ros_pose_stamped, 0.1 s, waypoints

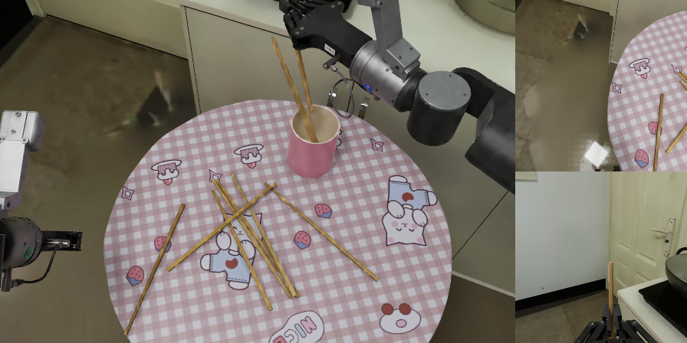R 682 -103 322, 87 49 -4, 49 -87 0, 4. L 491 270 131, 41 -12 -91, -26 -96 1, 15. Camera 122 73 823, 51 -12 -85, -23 -97 0
right_pose: {position: {x: 0.6816, y: -0.1028, z: 0.3217}, orientation: {x: -0.697, y: -0.182, z: -0.671, w: 0.175}}
right_gripper: {position: 0.0043}
left_pose: {position: {x: 0.4909, y: 0.2703, z: 0.1313}, orientation: {x: 0.968, y: -0.130, z: 0.214, w: 0.031}}
left_gripper: {position: 0.0149}

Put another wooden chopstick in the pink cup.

right_pose: {position: {x: 0.6644, y: -0.1227, z: 0.2695}, orientation: {x: -0.691, y: -0.177, z: -0.678, w: 0.177}}
right_gripper: {position: 0.0000}
left_pose: {position: {x: 0.4909, y: 0.2703, z: 0.1310}, orientation: {x: 0.968, y: -0.129, z: 0.215, w: 0.030}}
left_gripper: {position: 0.0148}
